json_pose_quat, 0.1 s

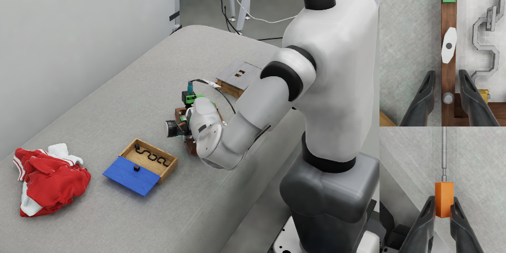R 131 -154 0, 46 39 -79, 75 -66 11, 12. L 266 59 21, 38 -26 -89, -67 -74 -7, 19. Camera -232 934 895, 38 -67 -64, -87 -50 1
{"right": {"position": [0.131, -0.154, 0.000], "rotation": [0.083, -0.855, -0.406, -0.310], "gripper": 0.012}, "left": {"position": [0.266, 0.059, 0.021], "rotation": [0.053, 0.904, -0.355, 0.233], "gripper": 0.019}}

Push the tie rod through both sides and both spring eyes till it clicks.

{"right": {"gripper": 0.000}, "left": {"position": [0.266, 0.059, 0.022], "rotation": [0.056, 0.902, -0.358, 0.236], "gripper": 0.000}}
